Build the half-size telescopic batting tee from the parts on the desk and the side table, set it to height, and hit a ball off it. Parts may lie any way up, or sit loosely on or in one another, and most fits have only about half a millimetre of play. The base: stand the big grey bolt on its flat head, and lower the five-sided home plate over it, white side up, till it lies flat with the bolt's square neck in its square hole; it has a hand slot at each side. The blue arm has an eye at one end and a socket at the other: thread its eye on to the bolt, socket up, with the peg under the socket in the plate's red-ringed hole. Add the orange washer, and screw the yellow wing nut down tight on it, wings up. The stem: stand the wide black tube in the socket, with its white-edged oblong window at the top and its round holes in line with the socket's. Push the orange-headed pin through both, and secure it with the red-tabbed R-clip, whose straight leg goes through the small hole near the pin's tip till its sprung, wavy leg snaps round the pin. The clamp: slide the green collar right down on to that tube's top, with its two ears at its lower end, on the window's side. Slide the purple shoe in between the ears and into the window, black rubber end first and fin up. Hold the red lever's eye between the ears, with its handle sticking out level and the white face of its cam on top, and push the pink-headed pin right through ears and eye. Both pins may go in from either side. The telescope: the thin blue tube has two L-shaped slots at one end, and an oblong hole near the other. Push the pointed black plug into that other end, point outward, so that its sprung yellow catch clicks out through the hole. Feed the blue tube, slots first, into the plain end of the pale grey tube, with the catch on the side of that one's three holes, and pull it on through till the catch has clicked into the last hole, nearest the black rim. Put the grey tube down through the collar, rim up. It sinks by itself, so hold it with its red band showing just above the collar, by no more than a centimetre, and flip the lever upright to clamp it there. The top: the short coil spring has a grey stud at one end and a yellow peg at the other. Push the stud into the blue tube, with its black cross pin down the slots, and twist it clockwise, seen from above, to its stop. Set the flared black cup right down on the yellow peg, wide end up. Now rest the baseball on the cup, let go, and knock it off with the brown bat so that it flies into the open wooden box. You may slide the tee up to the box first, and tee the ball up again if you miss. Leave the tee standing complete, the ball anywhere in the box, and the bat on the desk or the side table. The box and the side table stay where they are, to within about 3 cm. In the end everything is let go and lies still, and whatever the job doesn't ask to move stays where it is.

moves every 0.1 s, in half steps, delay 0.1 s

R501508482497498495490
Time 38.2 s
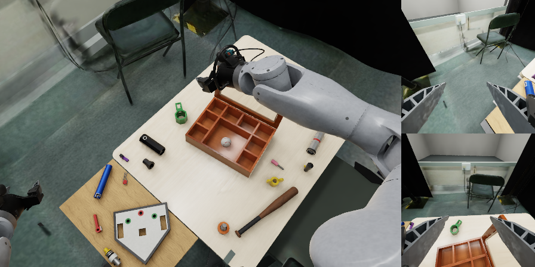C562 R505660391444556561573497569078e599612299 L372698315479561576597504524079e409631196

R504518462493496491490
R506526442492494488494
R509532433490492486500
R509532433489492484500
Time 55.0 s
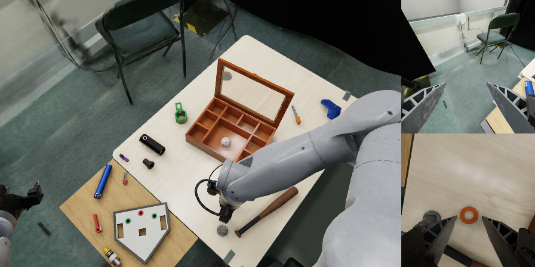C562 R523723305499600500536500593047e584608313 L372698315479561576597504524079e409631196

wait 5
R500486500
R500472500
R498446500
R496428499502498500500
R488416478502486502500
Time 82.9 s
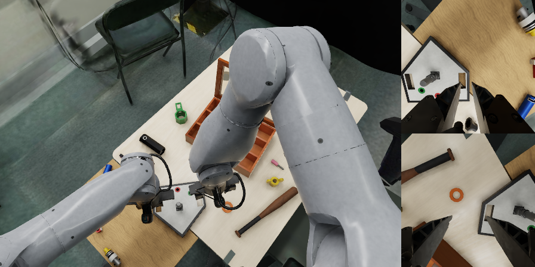C562 R514713312506600497403505475069e529573319 L465713304500600499401500487020e418619249

R548490514497488493500
R548490514497488493500
R560488516495482491500
R574488521494480489500
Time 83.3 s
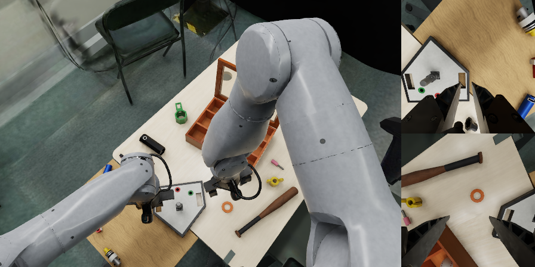C562 R525711315512599495407509463075e531571319 L465713304500600500401500487020e418619249

R548492514495488493500e518492503
R548492514497488493500e520494503
R560492518495482493500
R572490518493480491500
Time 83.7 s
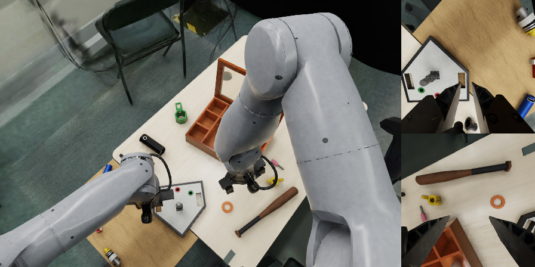C562 R537710318518598493413513452075e533569319 L464713304500600500401500487020e418619249

R548492514497488493500
R548494514497488493500
R560494518495482491500
R574492521494482489500
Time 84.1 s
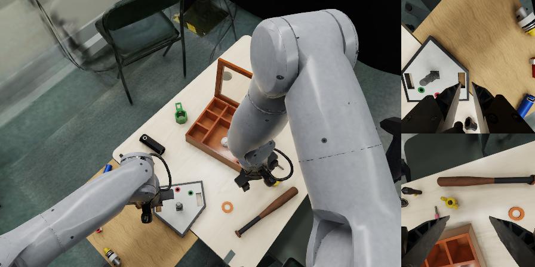C562 R549709322525597493421516441075e535569320 L464713304500600500401500487020e418619249

R549494512495488493500
R551496513497488493500
R562496515495482491500
R576496517494480489500
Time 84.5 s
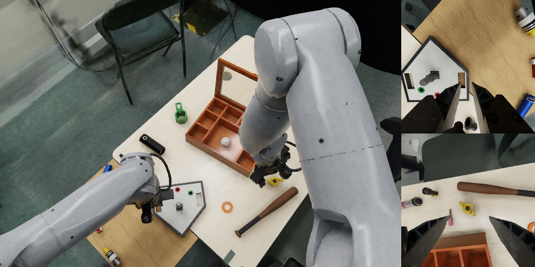C562 R560707325531595493429518432075e536569320 L464713304500600500401500487020e418619249

R551496509495488493500
R551496509495488491500
R562496515493482491500
R574494519494480489500
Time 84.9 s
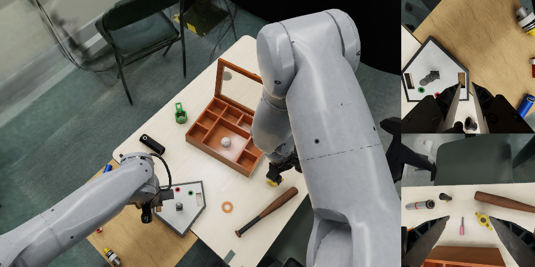C562 R572707328537593494439519423075e537571321 L464713304500600500401500487020e418619249

R549496510495488493500
R549498512495484491500
R561498521494476489500
R561496521494478489500
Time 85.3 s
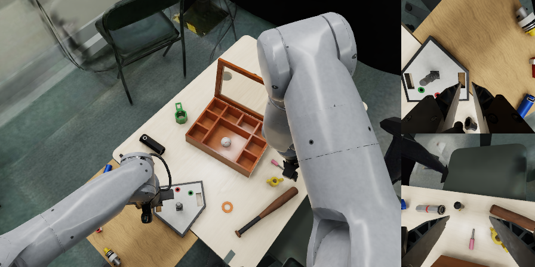C562 R584706332544590496452520415075e537573321 L464713304500600500401500487020e418619249

R559496522492478488500
R564496527492472486500
R549498521494480489500
R549498523494478487500
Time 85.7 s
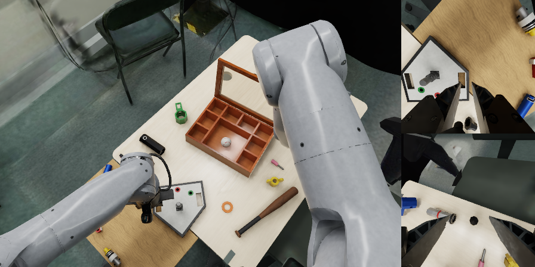C562 R596705337551586500469519407075e537578322 L464713304500600500401500487020e418619249

R557496532491470484500
R541498519494480489500
R539498521494480489500
R551498531492470486500
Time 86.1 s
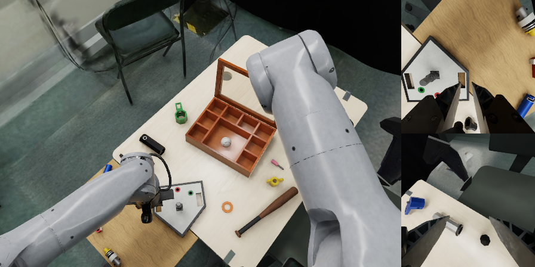C562 R605705342558581505486516402075e536583322 L464713304500600500401500487020e418619249

R556496538491466482500
R551498535489466482500
R538500541489464482500
R532500540489464482500
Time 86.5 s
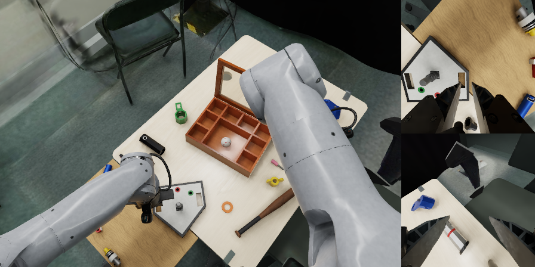C562 R615704350565575515511510401075e534590322 L464713304500600500401500487020e418619249

R520502540491464484500
R515502541491466484500
R509502542489466482500
R504502545489464482500
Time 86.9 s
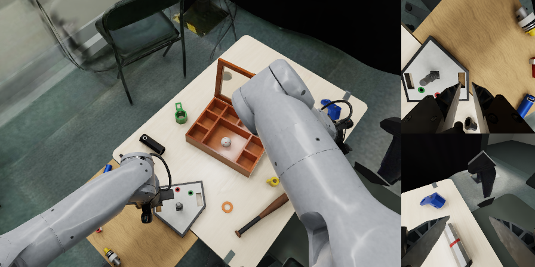C562 R619704358568569527536500407075e532598321 L464713304500600500401500487020e418619249

R502502545491464482500
R505502543491464482500
R503506543489464482500
R503506543489466482500
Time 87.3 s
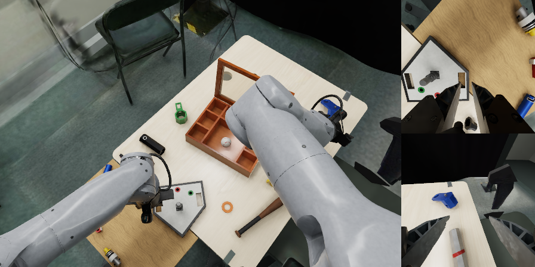C562 R619705368567563539558488420075e530606318 L464713304500600500401500487020e418619249

R503508543491466482500
R503508539492468485500
R504508525494478489500
R505506521495482491500
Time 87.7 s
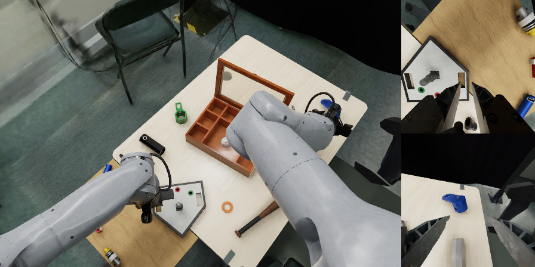C562 R619706376563559550573477435075e530614316 L464713304500600500401500487020e418619249

R503504521495484491500
R505504517495486491500
R504502515497488493500
R504502511497490493500
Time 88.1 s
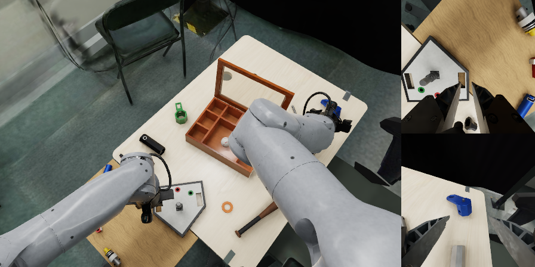C562 R619708380561557555578471444075e532618315 L464713304500600500401500487020e418619249

R504502513497490493500
R504502515497488493500
R504500513497490493500
R505500507499494496500
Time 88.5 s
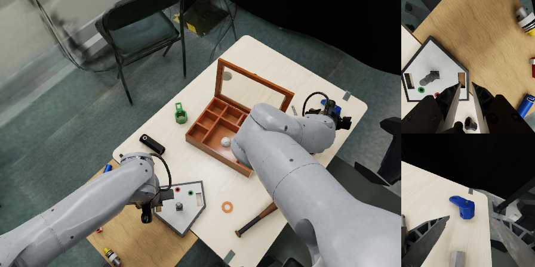C562 R620708382559556559581467451075e533620314 L464713304500600500401500487020e418619249

hold
hold
hold
hold
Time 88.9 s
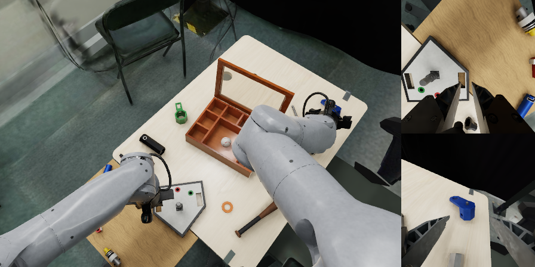C562 R620708383558556559581466453075e534621314 L464713304500600500401500487020e418619249

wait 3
R507512507500500502486
R514524515500500502487
R521534518500500500492
R522534516
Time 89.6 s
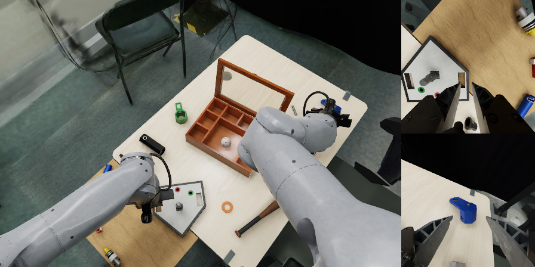C562 R621711386558555560582466453063e537623313 L464713304500600500401500487020e418619249

R518530511
R513520506
R511516506
R513514508
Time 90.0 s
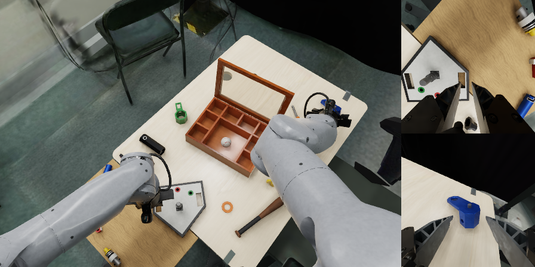C562 R624716389558555560582466453062e544627312 L464713304500600500401500487020e418619249

R513512506
R511510504
R508508503
R507508505
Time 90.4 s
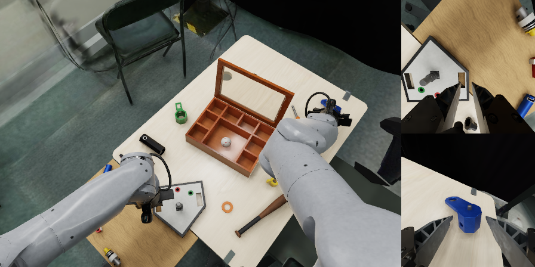C562 R626718390558555560582466453062e548629311 L464713304500600500401500487020e418619249

R509510506
R508508503
R506506499
R502504498
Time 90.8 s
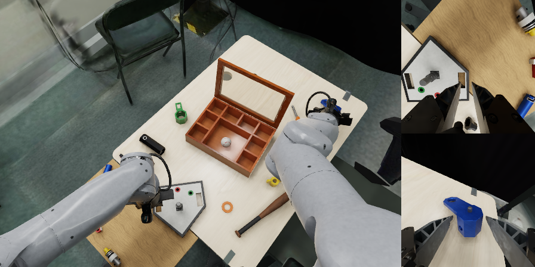C562 R627719392557555560582466453062e551630310 L464713304500600500401500487020e418619249

R501502496
hold
R500502498500500502460
R498502500500500502460
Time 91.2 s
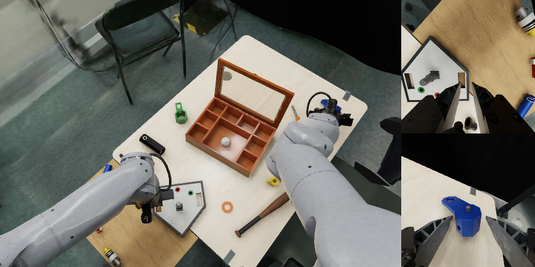C562 R628719391558555560582466454055e552631310 L464713304500600500401500487020e418619249

R500500500500500502460
R500500498500500500460
R500500498500502500460
R498502498500502500460
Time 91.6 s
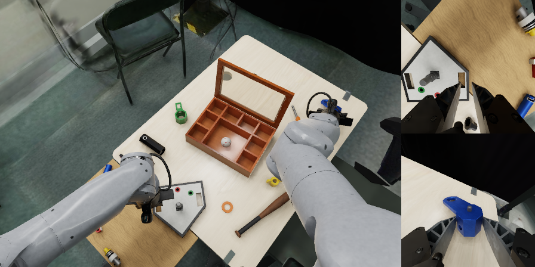C562 R628719391557556560582466454042e552631310 L464713304500600500401500487020e418619249

R498500500
hold
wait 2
R498492500
R498482500
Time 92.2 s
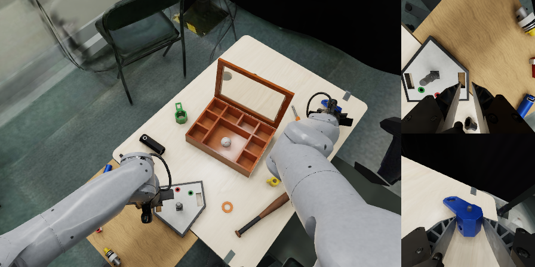C562 R628719391557556560582466454042e551630310 L464713304500600500401500487020e418619249

R498464502
R497450504
R497450506
R497458506
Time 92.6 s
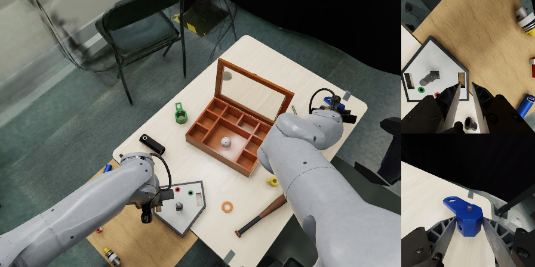C562 R628712391557556560582466453042e546626313 L464713304500600500401500487020e418619249

R497476504
R500490502
hold
hold
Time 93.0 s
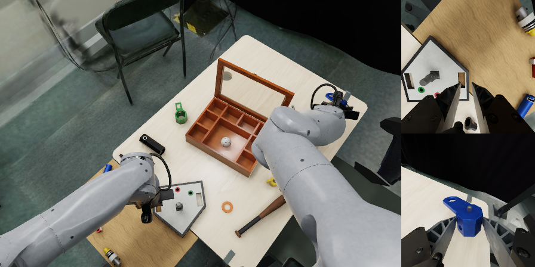C562 R628708391557556560582466453042e543623314 L464713304500600500401500487020e418619249

hold
R504492487500506502490 L500492502503500494540
R509486473501514504490 L500484502506498487540
R510478453503524509490 L495472503512498480534
R510476439504530511490 L493464505514498476515
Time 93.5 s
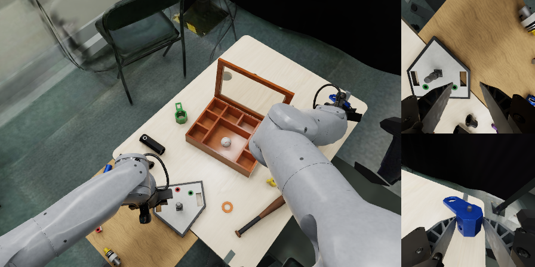C562 R629706387560557556579468448042e541621315 L465711304507600503401507486056e415618246

R505480458503522507490 L493474503509498483505
R495484457501522508490 L493474503511498482500
R492482442502528511490 L499466504515498474500
R492484450501524508490 L492474499509496481500
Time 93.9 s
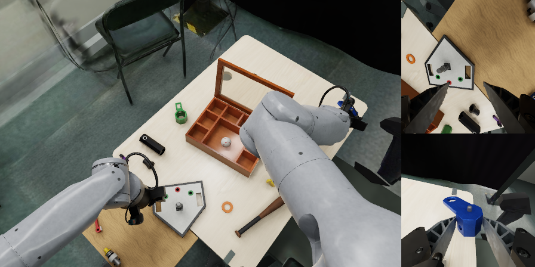C562 R631703376566560545570473434042e536614318 L465705306522597512404524486066e408616238

R479488454500520512490 L494476497509498481500
R471490444500524514490 L502470500512498476500
R472492449500522512490 L492474499509496481500
R461496455498518514490 L496476497509498483500
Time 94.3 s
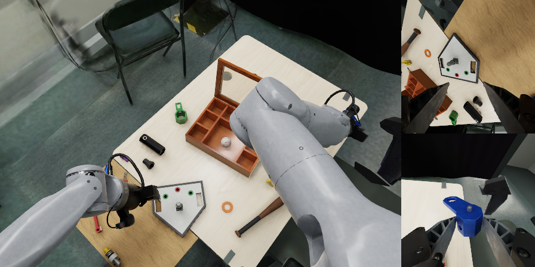C562 R627700364568565534560478423042e531606319 L464699306536591521409539487066e403614229

R454498450497520516490 L498474500512498480500
R446498446497520516490 L494474499512498478500
R465500470498512510490 L494486497506498487500
R462498473498510512490 L496486497506498489500
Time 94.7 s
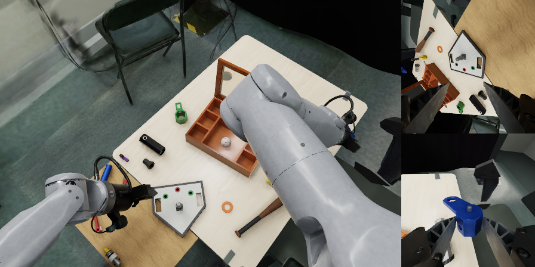C562 R619700354565572524551482416042e526598319 L463693307547584528415552489066e400613222

R450498463497514516490 L502478500509500483500
R438496457495516517490 L496474501510498479500
R456496474498510512490 L496484499506498487500
R452494482498506510490 L494486497506498487500
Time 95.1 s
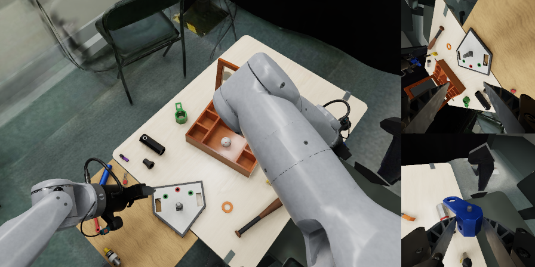C562 R610700347559579516545484412042e523591318 L463688307556576533422562492066e399613217

R439492475496508513490 L500478500509498481500
R427490475495508517490 L494476501509496481500e494490479
R452490486498506512490 L494486501506498487500e494490487
R449490491498504512490 L494486499506498489500
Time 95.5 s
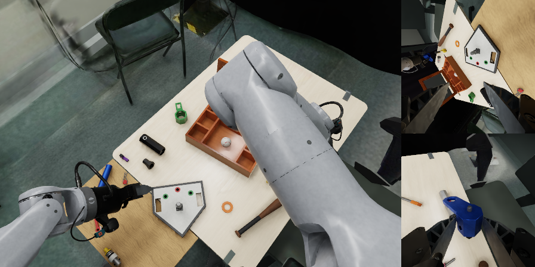C562 R599699342552584511542485410042e520583317 L463684307564566539430571496066e398612213

R437488489498502514490 L496476501509498483500
R424484491497502516490 L494474501512498480500
R448488493498502510490 L494486501506498487500
R448486497498500512490 L494488499506496487500
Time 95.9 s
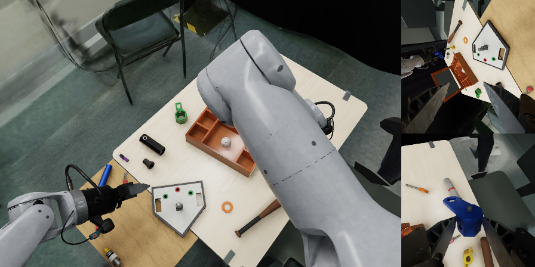C562 R588697340545589508541487410042e517576314 L463679308571556543438579500066e398611210

R437486491496502513490 L498476502509498481500
R424482493495502515490 L494478499509498481500
R446488497498500512490 L496486501506498489500
R447486499498500512490 L496486499506498487500
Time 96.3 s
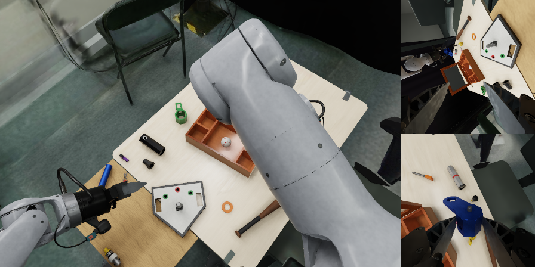C562 R576694338537593504541488409042e515569311 L462674308576544547448585505066e398611208

R438482494496500513490 L498476502511498482500
R426478495497498516490 L494478501511496482500
R450484497498500510490 L496488499506498487500
R449480499498498510490 L496486499506498487500
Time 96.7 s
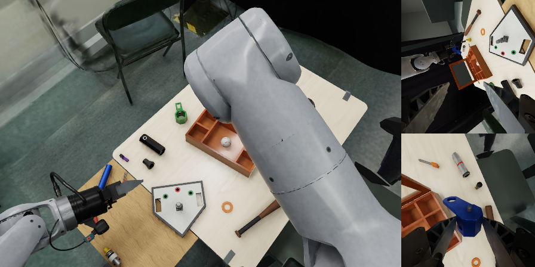C562 R564691336529596502542489410042e514563308 L462669309580531551458590510066e398612207

R440472498498496512490 L496478501509498481500
R429466500500496514490 L496476501510498479500
R451476502500498510490 L498488502506498487500
R453472502500496510490 L500484502506498487500
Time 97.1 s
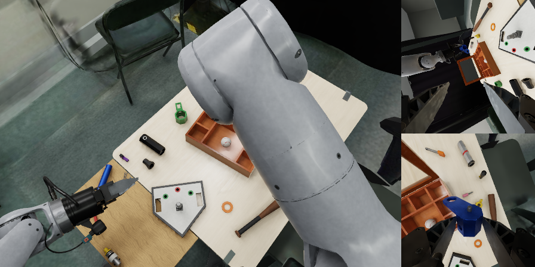C562 R553686336521598501544492411042e513556304 L461665309582518554469594515066e398614206

R445464499498492512490 L500476502509498481500
R435456503500490512490e515448472 L500474502512498480500
R457468505501494508490e519460483 L500486500506500487500
R456466507500496510490 L500486500506500487500
